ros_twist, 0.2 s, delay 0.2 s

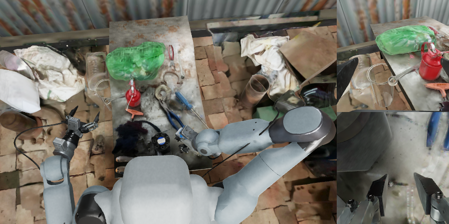R 279 -102 86, 21 26 -94, 79 -61 1, 35. L 417 319 229, 92 -28 -27, -30 -95 -2, 101. Camera 8 -21 1276, 34 -2 -94, -3 -100 0

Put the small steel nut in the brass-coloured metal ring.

right_twist: {linear: {x: -0.006, y: -0.007, z: -0.045}, angular: {x: 0.01, y: -0.02, z: -0.04}}
right_gripper: {position: 0.036}
left_twist: {linear: {x: 0.000, y: 0.000, z: 0.000}, angular: {x: 0.00, y: 0.00, z: 0.00}}
left_gripper: {position: 0.101}
